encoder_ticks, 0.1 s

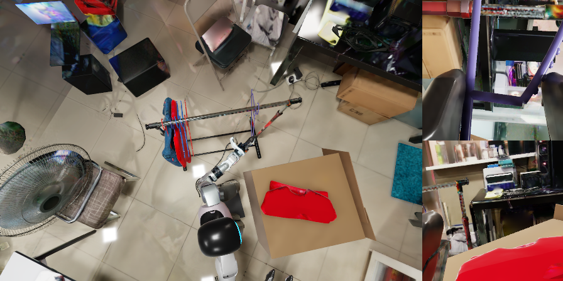R joints 17 -63 0 22 93 -18 87, 224 -274 228, 60 76 26, 80 -58 -14, 72. L joints 8 16 23 0 -104 -9 2, 293 367 86, 84 53 -8, 6 5 100, 42. Camera 18 209 1222, 4 18 -98, 97 -23 0
2245,1334,2048,2298,3103,1848,3037,72,2136,2227,2306,2047,862,1947,2067,42

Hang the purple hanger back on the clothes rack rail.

2245,1334,2048,2298,3103,1848,3037,72,2103,2206,2363,2109,886,2009,2039,0
